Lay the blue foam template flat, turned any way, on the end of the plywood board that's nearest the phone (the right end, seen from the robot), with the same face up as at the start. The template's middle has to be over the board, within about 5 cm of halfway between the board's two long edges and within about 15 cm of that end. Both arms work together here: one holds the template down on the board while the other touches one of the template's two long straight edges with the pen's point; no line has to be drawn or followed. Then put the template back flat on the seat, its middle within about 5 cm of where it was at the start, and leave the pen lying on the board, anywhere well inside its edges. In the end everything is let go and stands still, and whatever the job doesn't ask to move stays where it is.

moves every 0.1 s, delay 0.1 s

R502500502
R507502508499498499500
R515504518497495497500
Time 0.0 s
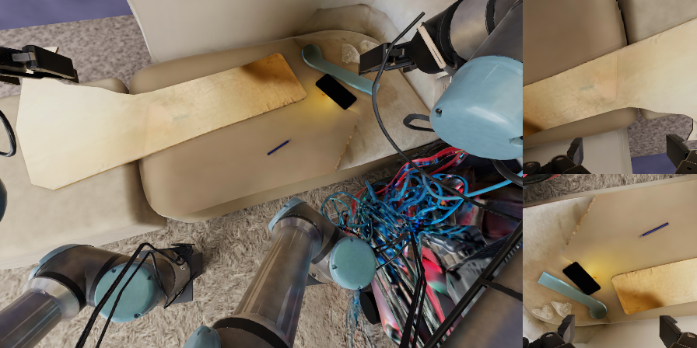C573 R567583334495588548401501487088 L416581321495588547400499491088

R526507531495491496500
R536512544493487494500
R545520558492484492500
R553530570490481491500
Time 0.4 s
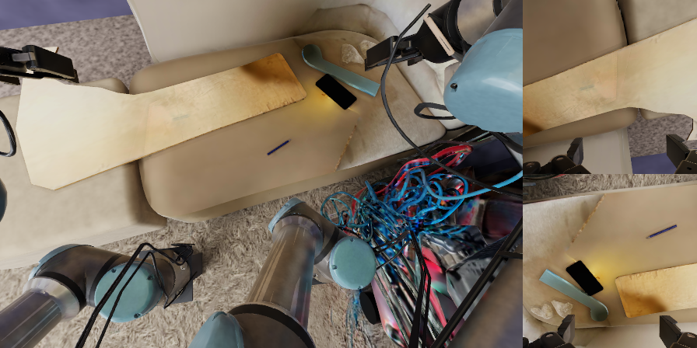C573 R573584340494590544402503481088 L416581321495588547400499491088

R559542582489478490500
R562556591488475490500
R563572598487472490500
R548560577490478492500
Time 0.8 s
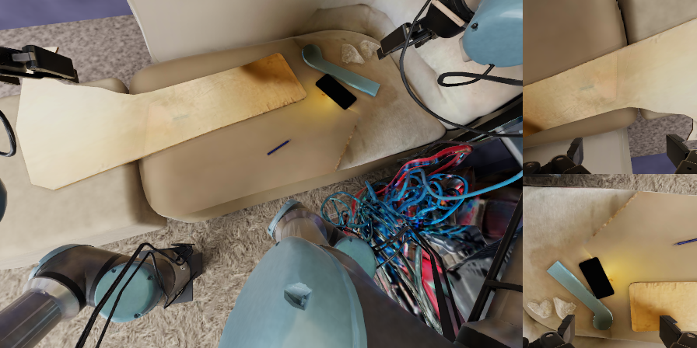C573 R587593358495594535407508464088 L416581321495588547400499491088

R546572579489477492500
R544585580488476492500
R534570564491481494500
R534586568490478494500
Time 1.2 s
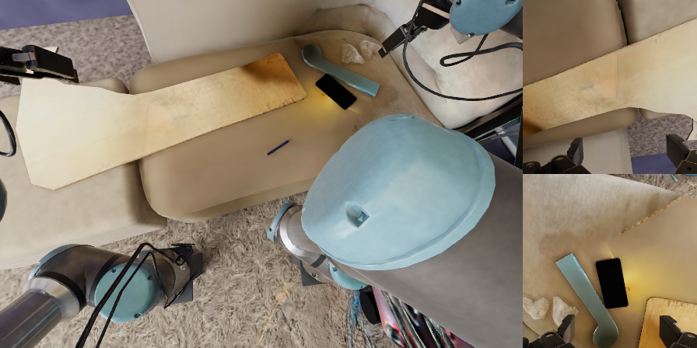C573 R598608375495597526415509448088 L416581321495588547400499491088

R532599569489477494500
R524581555491481495500
R523594556490480495500
R520602554490479495500
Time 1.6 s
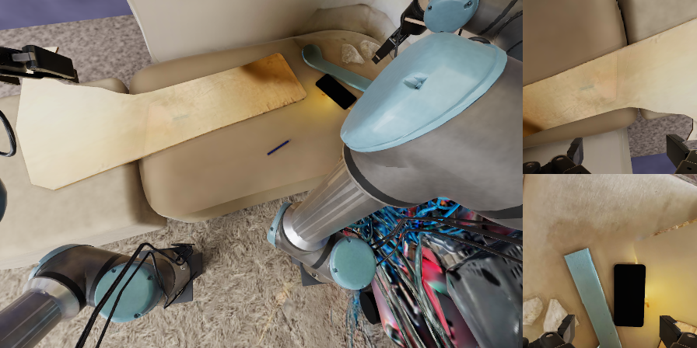C573 R607631393496599515428508431088 L416581321495588547400499491088

R518612553490478495500
R515615549490478495500
R511608541491479496500
R507592532492483497500
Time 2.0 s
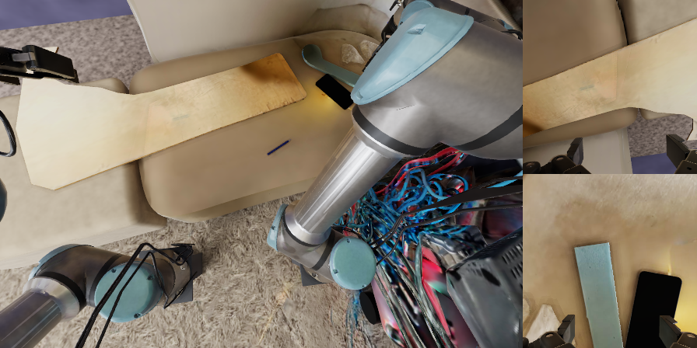C573 R612656405498600506441504419088 L416581321495588547400499491088

R504569522494487498500
R502545514496492499500
R501527508498495499500
R500514504
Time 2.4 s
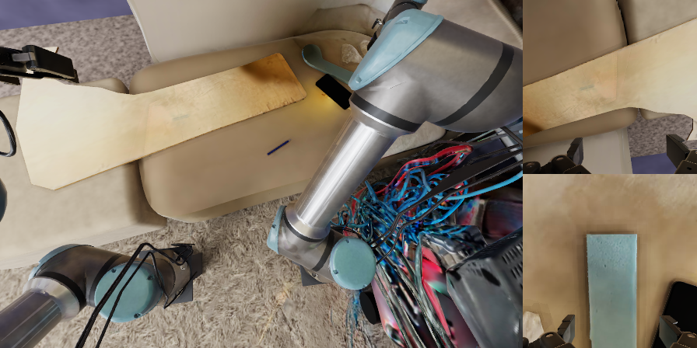C573 R613674411500600500451500413088 L416581321495588547400499491088

R500507502
R500504501
R500502501
R500502501
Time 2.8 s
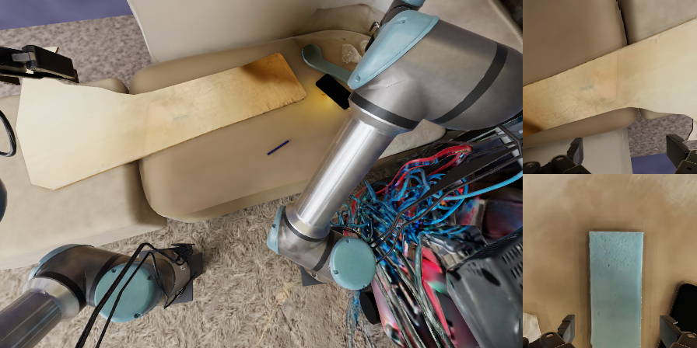C573 R613676412500600500453500412088 L416581321495588547400499491088

hold
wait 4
R500506501500500500495
R499512501500500500495
R499517502500500500495
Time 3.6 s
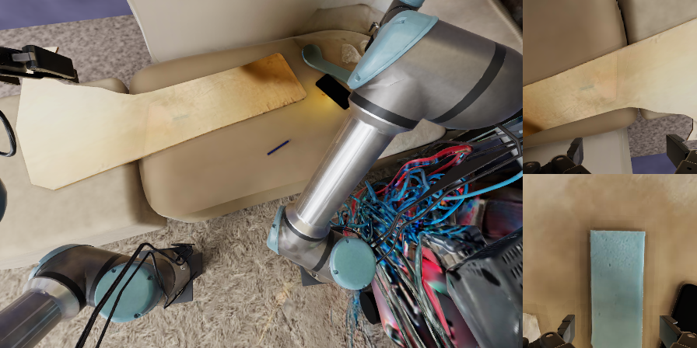C573 R613677412500600500453500412088 L416581321495588547400499491088

R499520502
R499516500
R499512500
R500507499
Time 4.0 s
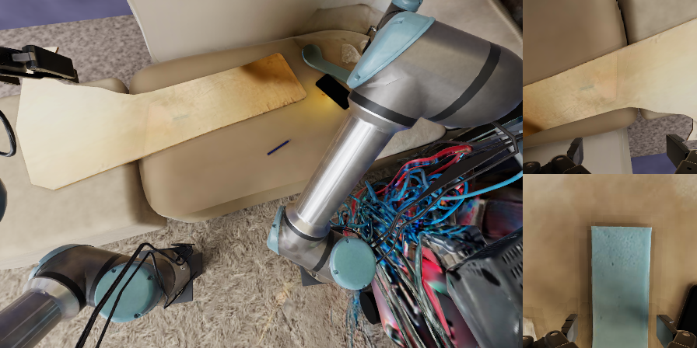C573 R613681413500600500453500412083 L416581321495588547400499491088

R500504499
R500502499500500500460
R500502498500500500460
R499501498500500500460
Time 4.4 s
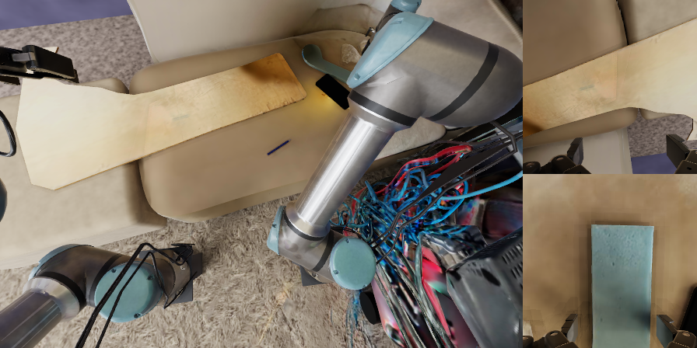C573 R613682413500600500453500412083 L416581321495588547400499491088

R499501498
R500501498500500500460
R500500499500500500460
R500500499500500500460
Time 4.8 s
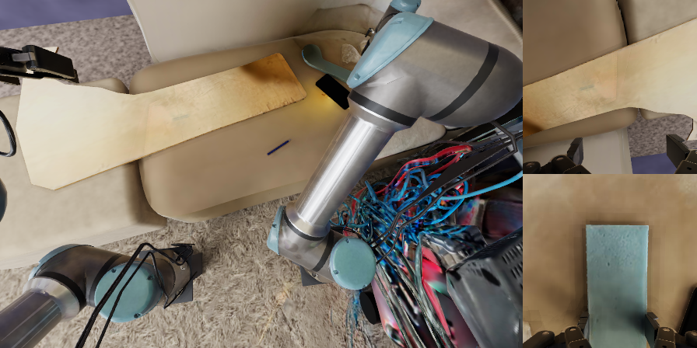C573 R613682413500600500453500412059 L416581321495588547400499491088

R500500499500501500460
hold
hold
hold
hold
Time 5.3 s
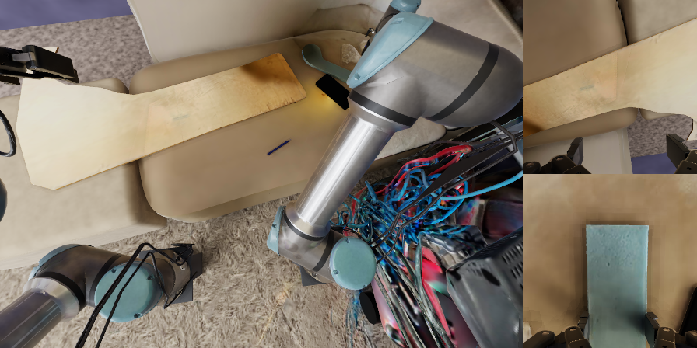C573 R613682413500600501453501412059 L416581321495588547400499491088

R499487499
R500475499
R492465498499492500490
R484458499500483500490
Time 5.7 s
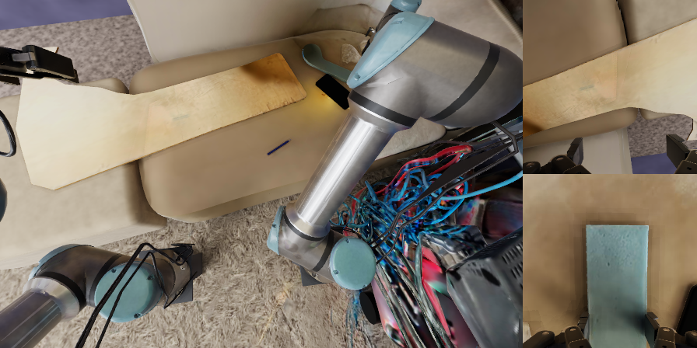C573 R613681413500600500453500412059 L416581321495588547400499491088

R485466500500484500490
R488475500500487500490
R493485500500492500490
R496491501500496500490
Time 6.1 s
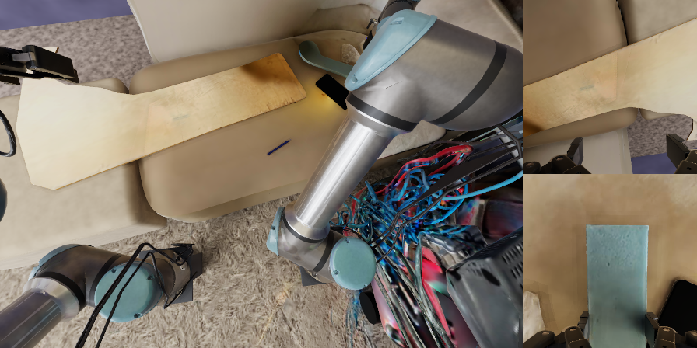C573 R610673412500600500463500407059 L416581321495588547400499491088

R498494501
R499495501
R500496501
R500496501
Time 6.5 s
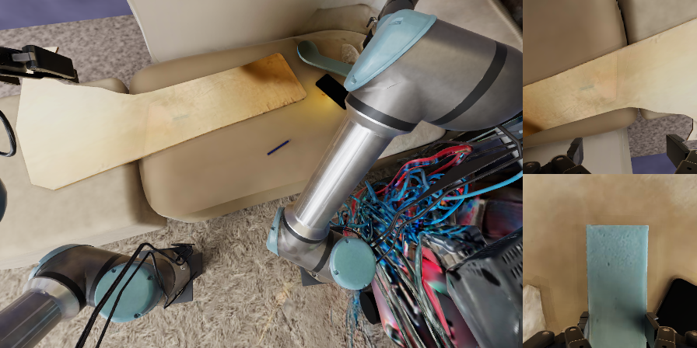C573 R609672412500600499465499406059 L416581321495588547400499491088

R500497501
R500498501
hold
hold
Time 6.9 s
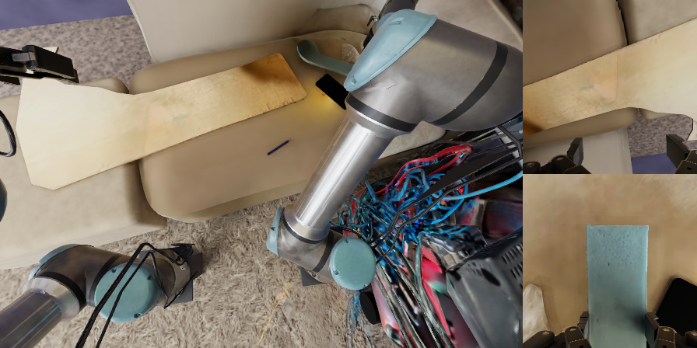C573 R609671413500600500465500406059 L416581321495588547400499491088

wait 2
R480502502500493500490
R430505504500477500490
R367509501500457500490
R377509500500461500490
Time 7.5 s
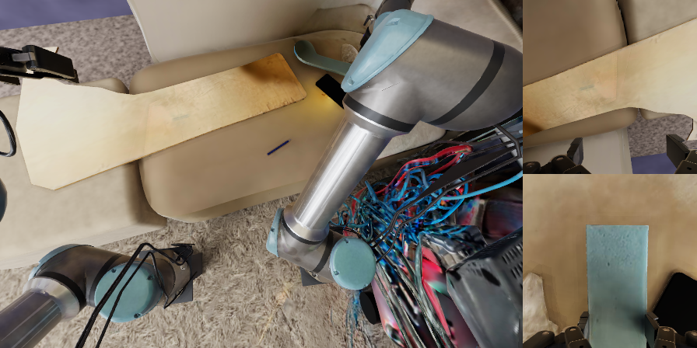C573 R603671414500600500472500404059 L416581321495588547400499491088

R340511490500448500490
R379508489500461500490
R364509479500455500490
R400507481500467500490
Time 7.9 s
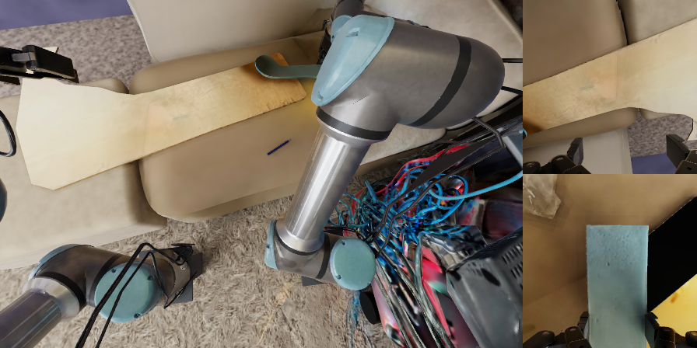C573 R569673414500600500510500400059 L416581321495588547400499491088

R411506480500470500490
R440505485500480500490
R462503489500487500490
R479502493500493500490
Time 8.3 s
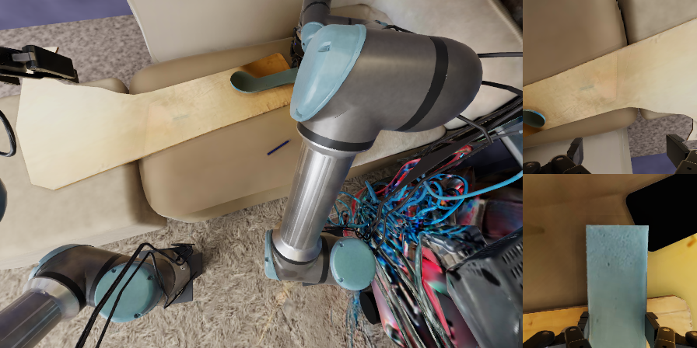C573 R547674410500600500535500406059 L416581321495588547400499491088

R490502496500497500490
R496501498
R498501499
hold
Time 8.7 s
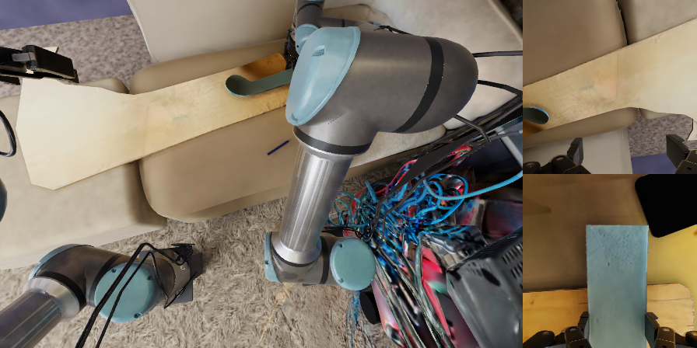C573 R543675409500600500539500408059 L416581321495588547400499491088

hold
R500507499
R500513499
R500518499
R500518499
R500517499
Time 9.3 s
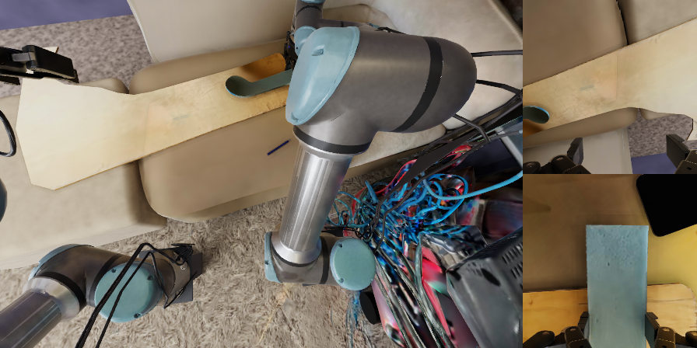C573 R543676409500600501539500408059 L416581321495588547400499491088

R500512499
R500509499
R500505499499500500524
R500502499499500500524
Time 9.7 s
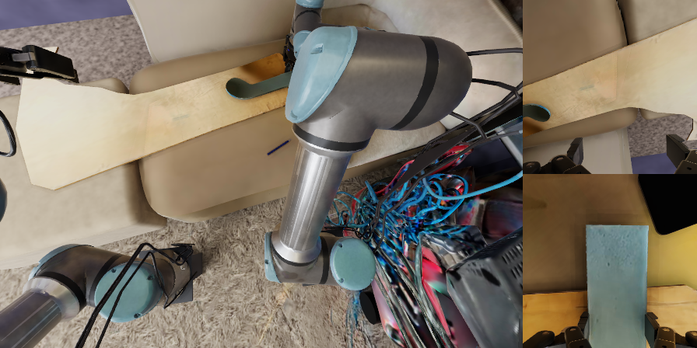C573 R543679409500600501539500408059 L416581321495588547400499491088

R500500499499500500524
R500498499499500500524
R500488500500500500521
R500477500
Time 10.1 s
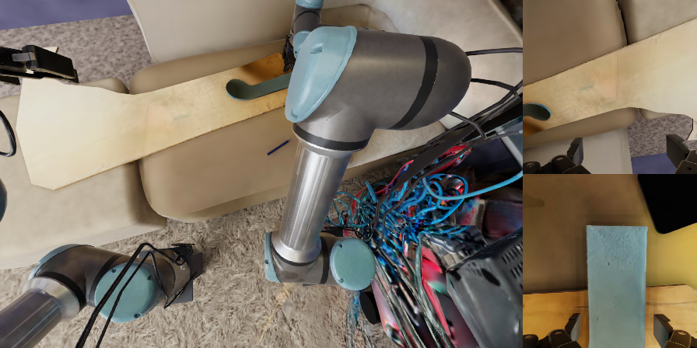C573 R543679409500600500539500408080 L416581321495588547400499491088

R500468493503495495460
R499460485506489490460
R499468486505490490460
R499478488504492492490
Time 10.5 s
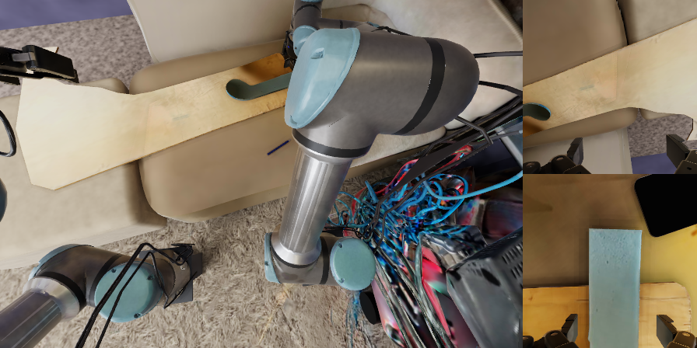C573 R543673407504600502542500409076 L416581321495588547400499491088

R500487493503495495463
R500493496501497497477
R500496498501498499490
R500497499500499499490
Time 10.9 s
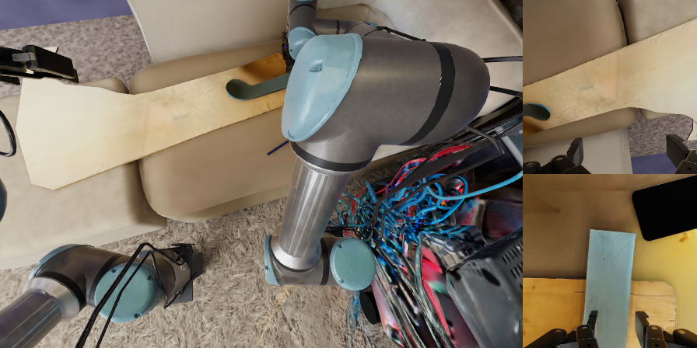C573 R543669405509600505546500411043 L416581321495588547400499491088

R500498499
R500498500
hold
hold
R501498500
R501498500
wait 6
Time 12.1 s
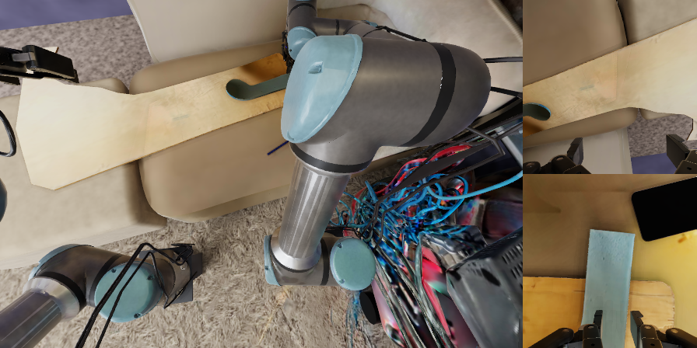C573 R543669405510599505547500412033 L416581321495588547400499491088

hold
R499500496
R495501485501499499500
R489502467501498498500
R483504445502497497500
R478505423503496496500
R477508404503495495500
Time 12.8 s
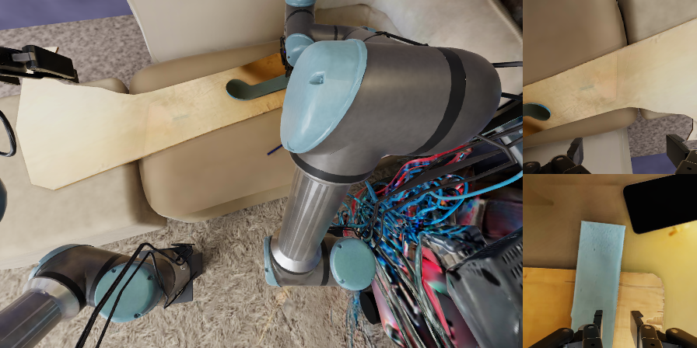C573 R541669398511599506548500413033 L416581321495588547400499491088

R477510388504494494500
R480513377504494494500
R484516373504493494500
R489513402503495496500
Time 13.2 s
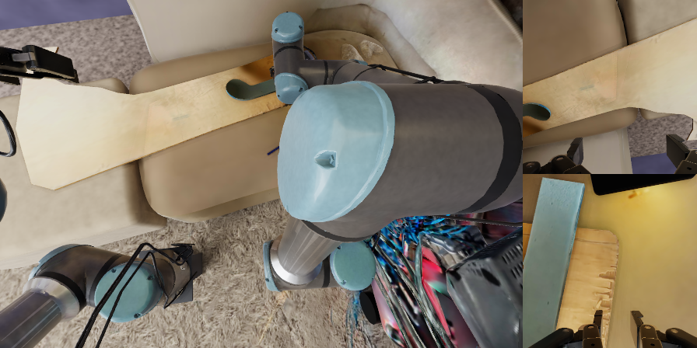C573 R535671373515598509552500415033 L416581321495588547400499491088

R493515406503495496500
R496515413503496496500
R498514420503496496500
R500512435502497497500
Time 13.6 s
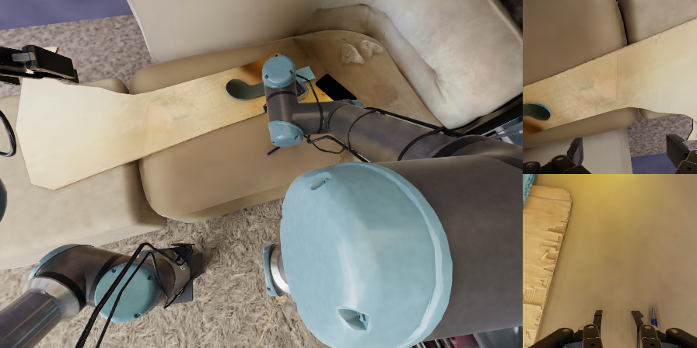C573 R532674349518598512556500417033 L416581321495588547400499491088

R500509455502498498500
R500506473
R500504486
R500502493
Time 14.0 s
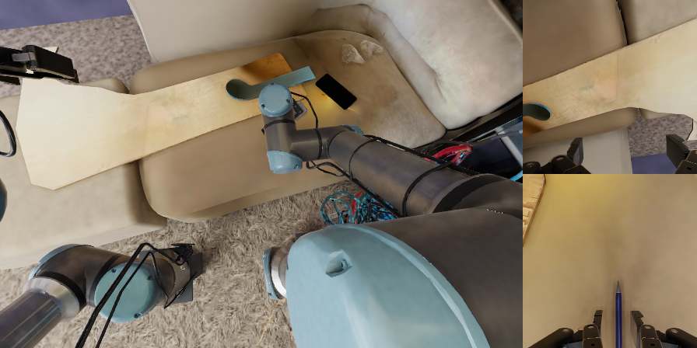C573 R532676337520597514558500418033 L416581321495588547400499491088

R500501496
R499501498
hold
hold
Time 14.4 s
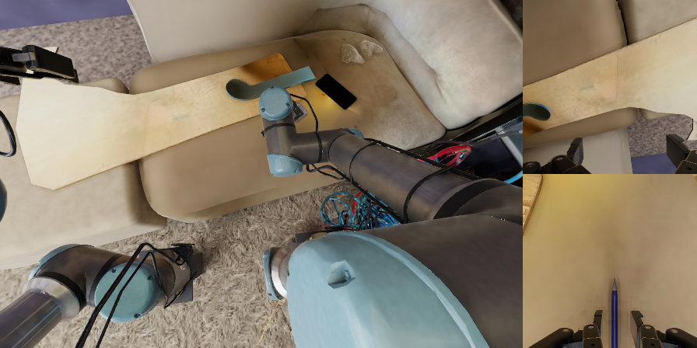C573 R532676336520597515558500418033 L416581321495588547400499491088

hold
R499502499
R499503499
R499504499
R499505499
R499505500
R499505500
R499505500
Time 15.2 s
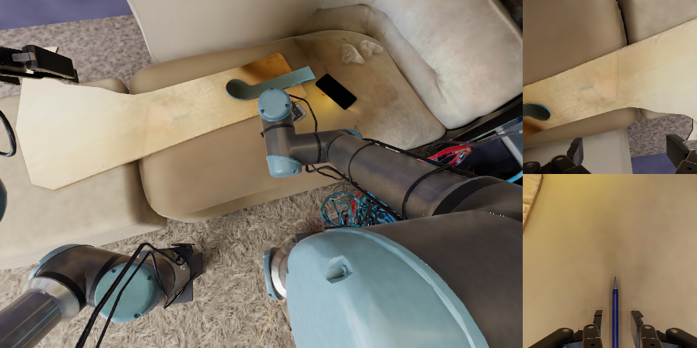C573 R532677336520597515558501418033 L416581321495588547400499491088

R499505500
R499505499
R499505499
R499505499
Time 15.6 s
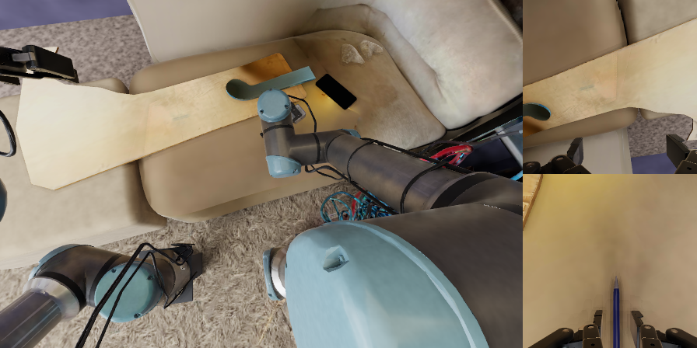C573 R531678336520597515558501418033 L416581321495588547400499491088

R499505499
R499505500
R499505500
R499505500
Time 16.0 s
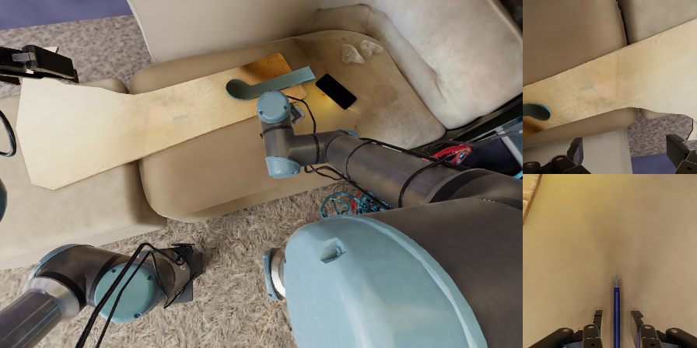C573 R531679336520597515558501418033 L416581321495588547400499491088

R499505500
R500504499
R500504499
R500504499
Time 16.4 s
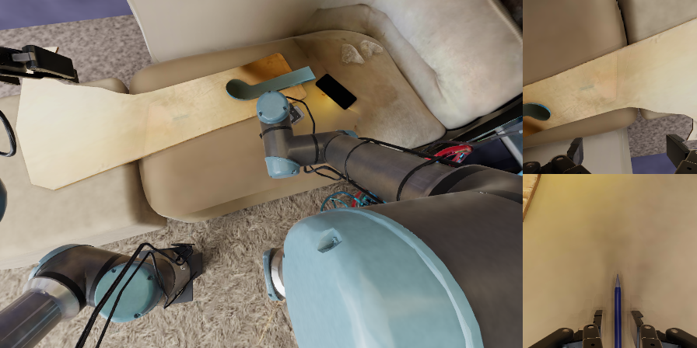C573 R531680336520597515558501418033 L416581321495588547400499491088

R500504499
R500504499
R500504500
R500504500
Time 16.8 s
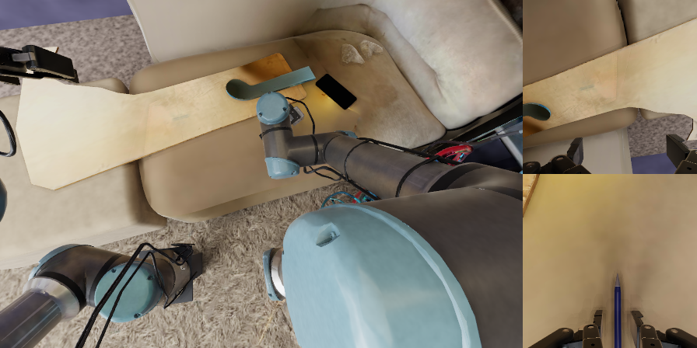C573 R531680336520597515558501418033 L416581321495588547400499491088

R500504500
R500503499
R500503499
R500503499
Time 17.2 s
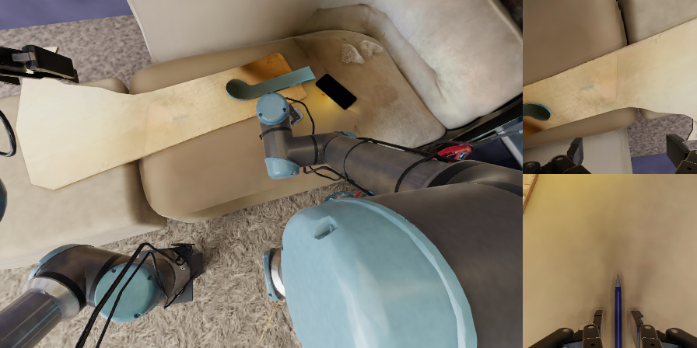C573 R531681336520597515558501418033 L416581321495588547400499491088

R500504499
R500504499
R500504499
R500504500
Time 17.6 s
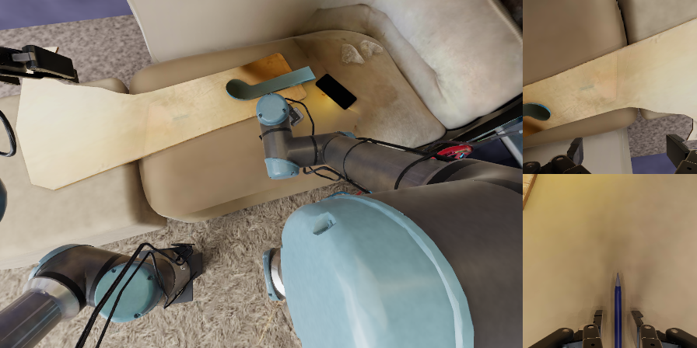C573 R531682336520597515558501418033 L416581321495588547400499491088

R500504500
R500503500
R500504499
R500500500
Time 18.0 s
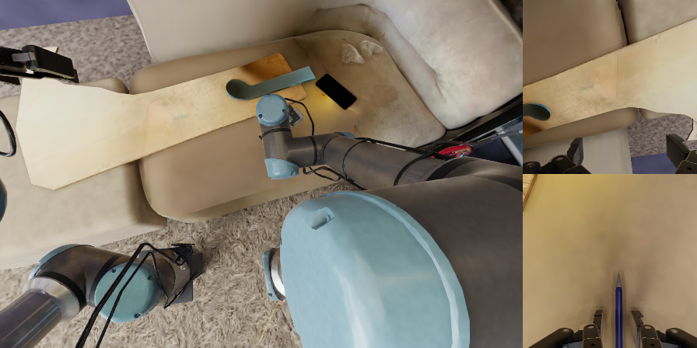C573 R531682336520597515558501418033 L416581321495588547400499491088

hold
R500499499
R500498499
hold
hold
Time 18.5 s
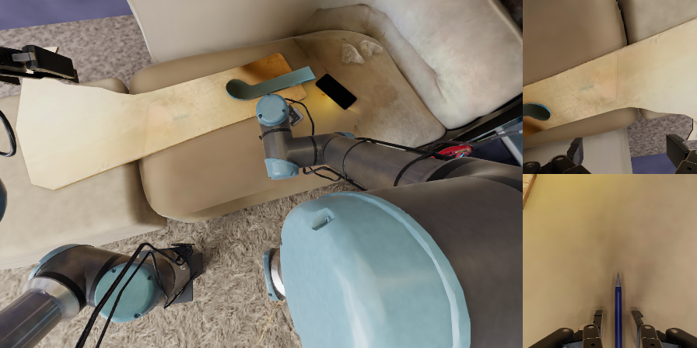C573 R531682336520597515558500418033 L416581321495588547400499491088

hold
R500499501501500500468
R500499501501500500468
R500499501501500500468
